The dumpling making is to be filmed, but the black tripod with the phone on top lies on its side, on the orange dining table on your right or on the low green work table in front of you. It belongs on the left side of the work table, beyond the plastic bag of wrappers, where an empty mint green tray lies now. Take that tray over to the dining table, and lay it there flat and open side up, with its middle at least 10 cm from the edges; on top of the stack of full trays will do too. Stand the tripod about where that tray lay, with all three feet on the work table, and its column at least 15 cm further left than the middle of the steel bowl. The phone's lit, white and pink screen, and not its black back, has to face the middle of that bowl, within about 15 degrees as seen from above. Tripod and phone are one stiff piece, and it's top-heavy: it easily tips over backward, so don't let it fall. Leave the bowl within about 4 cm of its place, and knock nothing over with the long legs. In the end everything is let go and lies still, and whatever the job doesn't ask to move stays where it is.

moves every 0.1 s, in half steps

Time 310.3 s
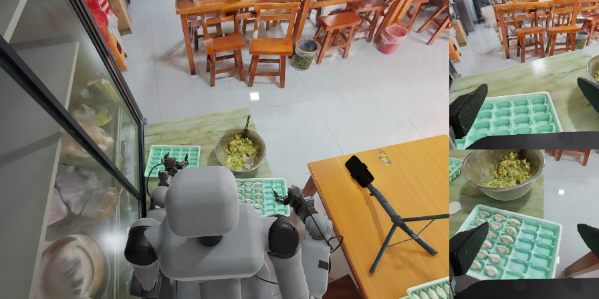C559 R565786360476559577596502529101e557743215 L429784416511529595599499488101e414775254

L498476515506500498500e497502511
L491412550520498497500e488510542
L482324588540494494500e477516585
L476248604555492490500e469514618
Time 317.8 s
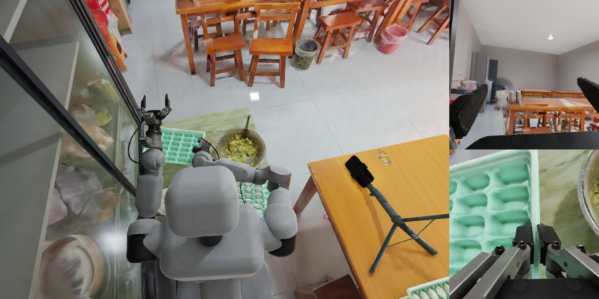C559 R457796428488573567595528486008e554748350 L418692439502461592599487492101e403774296

hold
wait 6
R524498514503502497492e513492503
R587488556508510492492e546472509
R671466606519520485492e586444512
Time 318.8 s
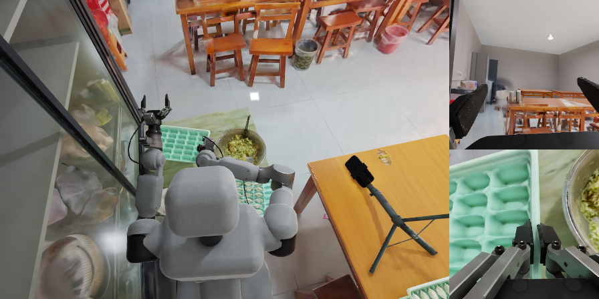C559 R469796434494571570595525483008e560744350 L418692439502461592599487492101e403774296

R747436642528530480492e618418508
R802408648531536477492e637400495
R691432588519522487492e583434494
R700416575519524487492e582432482
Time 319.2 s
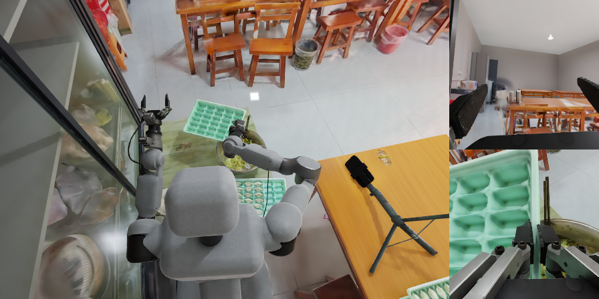C559 R517783457517558579593517467008e582729349 L418692439502461592599487492101e403774296

R744390568525528485492e598416466
R709408554520526489492e577436469
R668414532516520492492e560446468
R654416517516518492492e556448462
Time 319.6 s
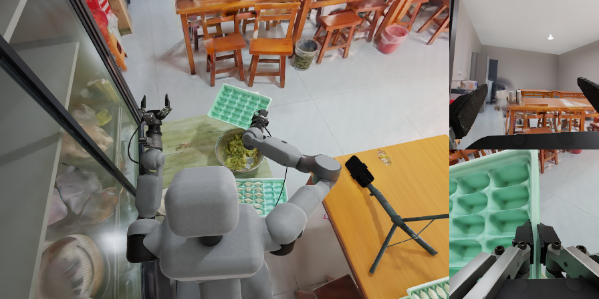C559 R557766466535546582588515454008e595718344 L418692439502461592599487492101e403774296

R661416515516520492492e552454463
R560464507508506498492e519482485
R501492502
R492498500
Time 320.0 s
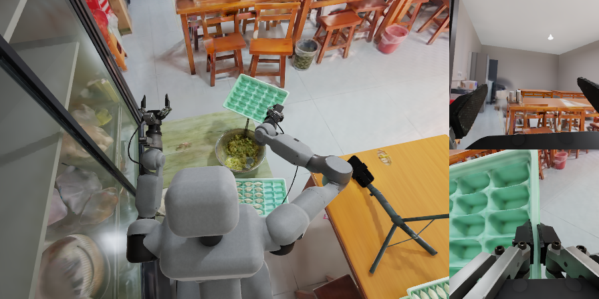C559 R572758468541541581585515449008e601713339 L418692439502461592599487492101e403774296

R494496502
R494498502
R494498502
R494498502
R496498501
R496498501
hold
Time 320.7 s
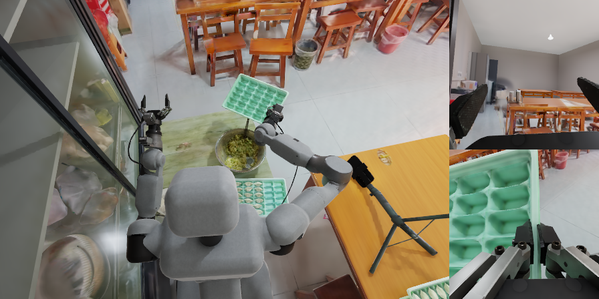C559 R571758468541541582585515450008e602712339 L418692439502461592599487492101e403774296

R531496498499506498492e505490497
R618488492497520497492e523468484
R745472470495542495492e546440457
R864448430497566495492e565422427
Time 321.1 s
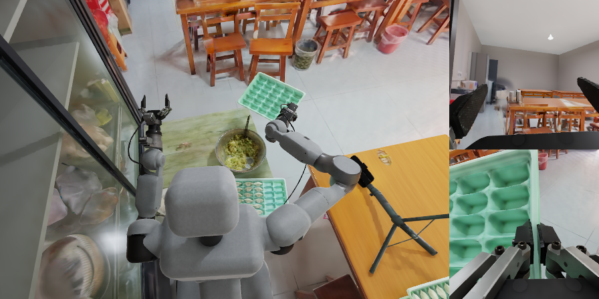C559 R601756463556543571574513434008e607705334 L418692439502461592599487492101e403774296

R748458445501546496492e542448449
R780456395502554501492e544450430
R856464306503574512492e554442392
R806458334503564505492e544460410
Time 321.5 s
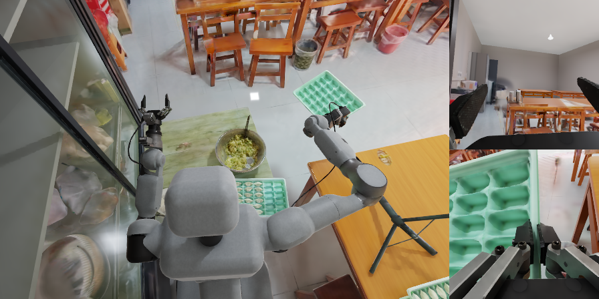C559 R664748436579544542539515409008e617694317 L418692439502461592599487492101e403774296

R771484289507566513492e535476406
R768524209514580529492e532484380
R733514246509568518492e527494398
R668550242510562520492e516512405
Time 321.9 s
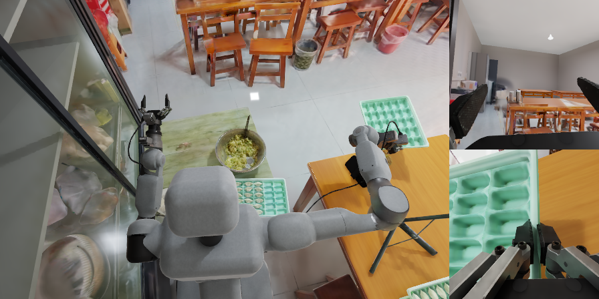C559 R708752390583555508493524403008e623692296 L418692439502461592599487492101e403774296

R620592228519566532492e509526400
R609572262510556522492e507522417
R560578304507544519492e500528436
R518590350514538521492e498536445
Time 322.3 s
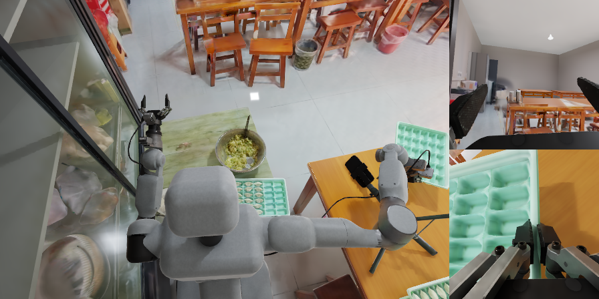C559 R723768348571569487456529415008e624696283 L418692439502461592599487492101e403774296

R522588343507536519492e496536447
R509540431502516508492e499516480
hold
hold
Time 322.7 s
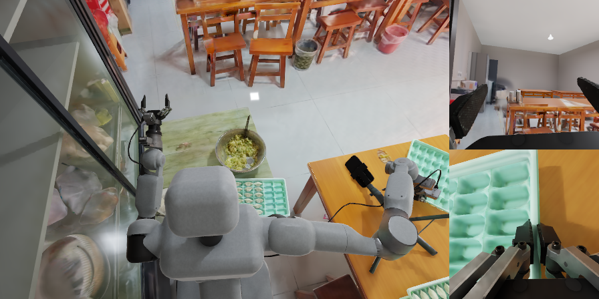C559 R725776334565574480445527421008e623700278 L418692439502461592599487492101e403774296

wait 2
R499504498
R500508500
R499512498
R501512498
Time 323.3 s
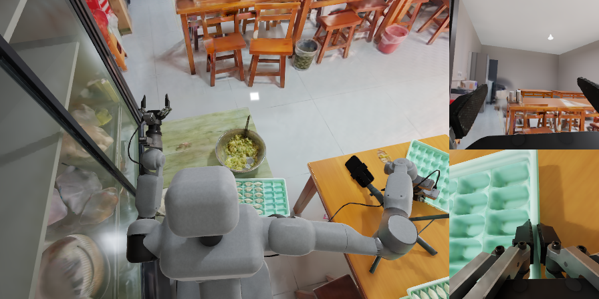C559 R725778334565574480445528422008e623700278 L418692439502461592599487492101e403774296

R501514496
R501512498
R501512496
R503512495
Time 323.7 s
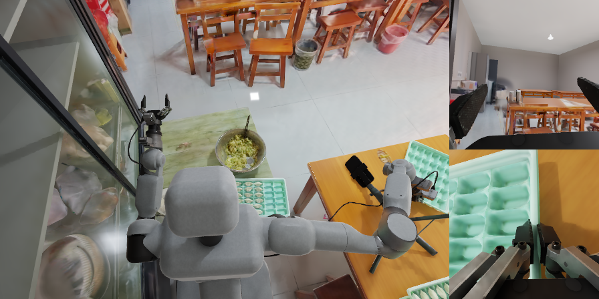C559 R725780334565574481445528422008e624699279 L418692439502461592599487492101e403774296

R503514495
R503512495
R501512496e500508500
R501512496e499510498
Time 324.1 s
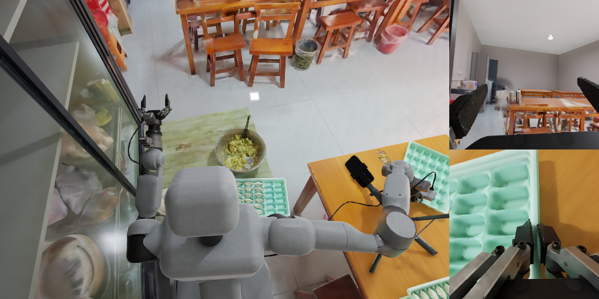C559 R725782335565573480445528421008e624699280 L418692439502461592599487492101e403774296

R499516496
R500516494
R500516494
R500500500500500500492
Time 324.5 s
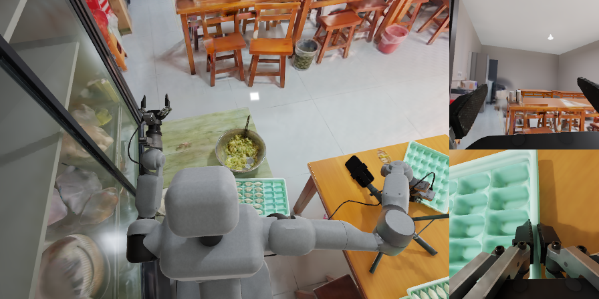C559 R726783335566573481445529422008e624699281 L418692439502461592599487492101e403774296

R500500500
hold
hold
R499504498500500500534
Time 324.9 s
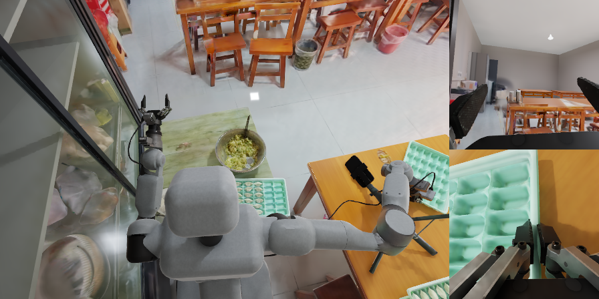C559 R726784335566573481445529422010e624699281 L418692439502461592599487492101e403774296

R499504498500500500534
R499502496500500500528
R499500498500500500510
hold
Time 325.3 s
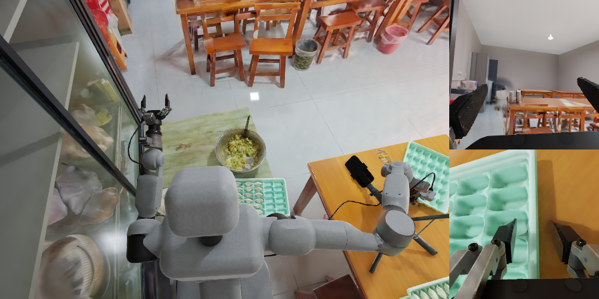C559 R726784335566573481445529422040e624699281 L418692439502461592599487492101e403774296

hold
hold
hold
R485464498500500500516
R472428495500500500516
